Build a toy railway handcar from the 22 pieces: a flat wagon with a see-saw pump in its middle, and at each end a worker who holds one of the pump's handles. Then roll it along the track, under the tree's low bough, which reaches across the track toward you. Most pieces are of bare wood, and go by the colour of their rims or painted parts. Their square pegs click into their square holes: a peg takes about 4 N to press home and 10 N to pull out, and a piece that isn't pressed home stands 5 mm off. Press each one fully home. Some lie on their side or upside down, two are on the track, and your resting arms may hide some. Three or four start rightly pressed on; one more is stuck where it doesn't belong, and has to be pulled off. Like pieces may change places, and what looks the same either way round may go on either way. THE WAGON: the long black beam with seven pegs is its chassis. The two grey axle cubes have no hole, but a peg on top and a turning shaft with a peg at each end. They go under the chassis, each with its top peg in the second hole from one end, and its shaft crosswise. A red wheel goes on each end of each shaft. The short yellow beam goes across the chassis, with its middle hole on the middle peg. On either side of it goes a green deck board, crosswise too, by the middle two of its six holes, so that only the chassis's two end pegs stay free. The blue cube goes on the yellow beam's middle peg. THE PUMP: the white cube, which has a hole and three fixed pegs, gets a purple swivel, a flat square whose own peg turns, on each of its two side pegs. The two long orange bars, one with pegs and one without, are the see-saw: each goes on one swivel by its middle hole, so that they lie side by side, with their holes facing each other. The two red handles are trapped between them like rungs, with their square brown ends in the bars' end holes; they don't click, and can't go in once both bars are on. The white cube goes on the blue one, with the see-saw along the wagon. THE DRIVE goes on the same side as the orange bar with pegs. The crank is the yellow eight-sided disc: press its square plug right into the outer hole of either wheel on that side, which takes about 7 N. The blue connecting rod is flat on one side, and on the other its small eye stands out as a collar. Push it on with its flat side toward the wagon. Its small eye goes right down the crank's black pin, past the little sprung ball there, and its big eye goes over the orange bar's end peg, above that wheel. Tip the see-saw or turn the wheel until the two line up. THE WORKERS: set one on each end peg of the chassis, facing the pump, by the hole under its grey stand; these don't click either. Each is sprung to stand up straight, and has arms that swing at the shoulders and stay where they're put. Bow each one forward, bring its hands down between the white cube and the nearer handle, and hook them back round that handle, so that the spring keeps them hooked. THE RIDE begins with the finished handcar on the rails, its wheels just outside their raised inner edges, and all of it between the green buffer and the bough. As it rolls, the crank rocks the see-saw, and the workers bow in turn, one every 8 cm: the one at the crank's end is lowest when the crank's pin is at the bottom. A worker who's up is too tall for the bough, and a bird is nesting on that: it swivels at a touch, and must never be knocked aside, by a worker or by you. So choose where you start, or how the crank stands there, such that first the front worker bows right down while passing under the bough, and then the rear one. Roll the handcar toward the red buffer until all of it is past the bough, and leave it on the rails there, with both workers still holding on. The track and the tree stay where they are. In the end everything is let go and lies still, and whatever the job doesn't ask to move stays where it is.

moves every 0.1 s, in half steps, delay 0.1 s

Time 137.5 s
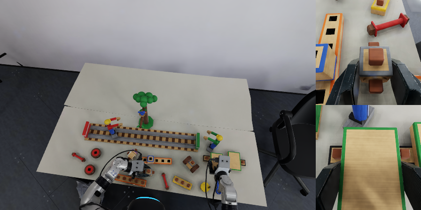C560 R578754315509569571599500487063e569721240 L492759301586549489489498401031e430731268

L501496506
L499498506
L499498506
L499498506
L499498506
L501496506
L500496504
hold
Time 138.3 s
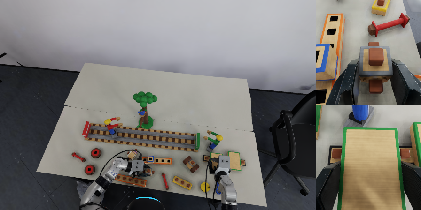C560 R579754315509569571599500487063e569721240 L492759302586549490489499401031e430731268

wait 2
R503498510
R504498520502500500490
R504498524
R502502518
